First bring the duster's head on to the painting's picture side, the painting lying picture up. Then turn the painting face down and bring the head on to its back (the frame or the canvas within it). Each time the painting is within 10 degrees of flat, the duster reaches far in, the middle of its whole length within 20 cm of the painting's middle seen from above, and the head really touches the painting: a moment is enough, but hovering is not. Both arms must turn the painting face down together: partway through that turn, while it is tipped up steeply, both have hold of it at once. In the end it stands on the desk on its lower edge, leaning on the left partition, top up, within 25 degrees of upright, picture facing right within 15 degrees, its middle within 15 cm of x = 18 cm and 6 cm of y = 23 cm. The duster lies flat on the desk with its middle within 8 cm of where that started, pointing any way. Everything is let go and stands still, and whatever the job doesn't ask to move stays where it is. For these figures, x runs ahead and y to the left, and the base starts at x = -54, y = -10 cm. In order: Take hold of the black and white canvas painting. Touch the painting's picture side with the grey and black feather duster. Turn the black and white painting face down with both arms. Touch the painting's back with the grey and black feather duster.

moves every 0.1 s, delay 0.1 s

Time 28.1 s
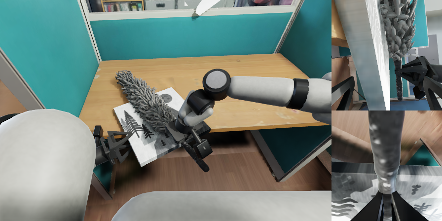C547 R512623333488598516417499444008e592546298 L471626335586501551506401491089e411554259

L501498499
L501498499
L501498499
L501498499
L501498499
hold
R500495500 L500499500
R500490500501500501493 L500499501
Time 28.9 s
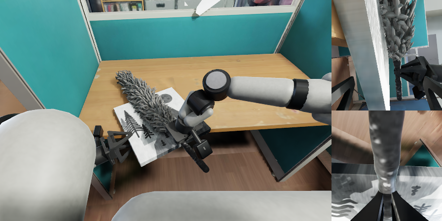C547 R512624333488598516417499444008e593546298 L471626335586500551506401490089e411554259

R504481502502501501493 L501499504
R508474504503502502493 L501499505
R523474512504505502493 L504500507500501500500
R535478518504509502493 L507500508
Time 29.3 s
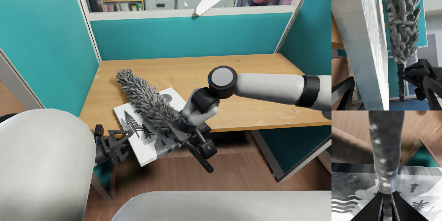C547 R516618332488598517417499444008e597542295 L472625336587499550505401490089e412555259

R551489521503513501493 L508500508
R558496521503514501493 L507500506
R563499522503515501493e528492471 L504501503499500501460
R564501522502515501493e524494472 L501501502499500501460
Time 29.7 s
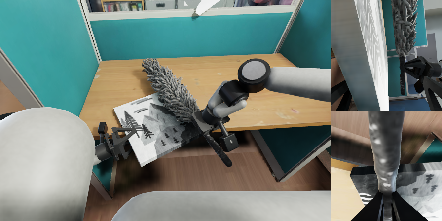C547 R535617338490597521409500458008e606537287 L474625338587499550505401490083e412556260

R564502520502514501493 L500501501499500501460
R565502518501514500493 L500500501500500500460
R568501522502515499493 L500500502500500500461
R567500524503515499493 L500500502500500500476
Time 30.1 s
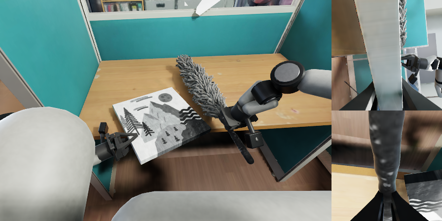C547 R563620345494597522402499478008e614535277 L475625338587500549505401491022e412557260

R559501522503514500493 L499499502500499501479
R554503522503513500493 L499498502500499501479
R538507519502509500493 L498493502500499501479
R526511517502506500493 L499488501
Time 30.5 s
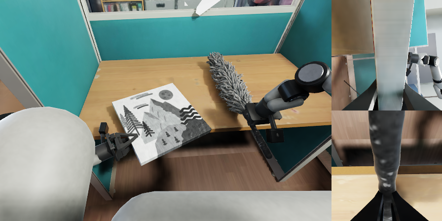C547 R585623351499597524400500495008e616535274 L475625338587500549505401491022e412555260

R510514513e499517505 L499477503503499502490
R499515512501500501493e498520507 L501470504506498503490
R497512509 L502469506511496506490
R498507508 L503471506514494509490
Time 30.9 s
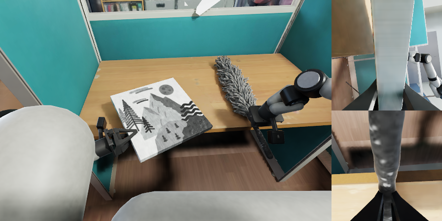C547 R587630353499597523400500496008e616540275 L475617338587501550509401485022e411549259

R500498507501501501540 L504474505517494512490
R500494506501501501540 L506475504519494513490
R501482502501501501539 L505477505520494514490
R501470499502500501518 L506477504520494514490
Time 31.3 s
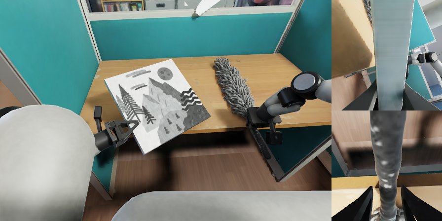C547 R586631354498598522400499497049e615539276 L477606340582501558529413461022e410541257

R499451498502501499505 L505481504520494514490
R496440498502502499500 L505484505519494514490
R485436505503504499516 L504491504518494515490
R480437510503507499516 L505493503518495515490
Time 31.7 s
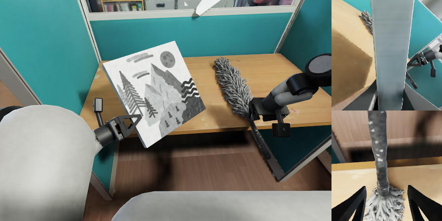C547 R585615351499597522400499499057e616531273 L479601342578502563548433443022e410539256

R469441516502509499509 L505496502518495515490
R461441521503510499500 L507495502518495514490
R456442523503510500500 L506494503518495514490
R459443522503511500500e488490518 L504495503518495514490
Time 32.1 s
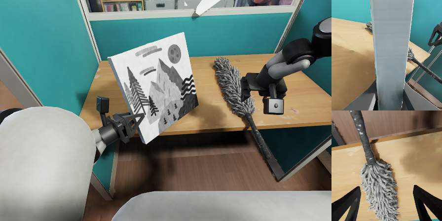C547 R572594355504597522401501512069e613523275 L481599343574503568564462433022e410542256

R460443522503512499500e485491520 L504495503516495513490
R458444520502511500500 L504494504515495511490
R456444519502510500500 L502493504511497507490
R459443520502511500500 L501493503508498504490
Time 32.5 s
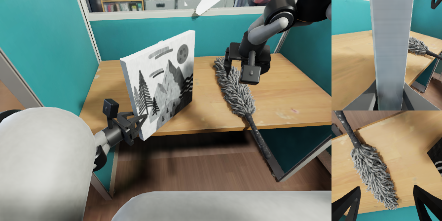C547 R555572363510597521405504530069e605518284 L483599343570503572572492431022e410546257

R457441520503511500500 L499495502504498501490
R456442519503510500500e461470520 L500495502
R452451517502510500500e456469520 L499495502
R450455517502511499500 L499495502
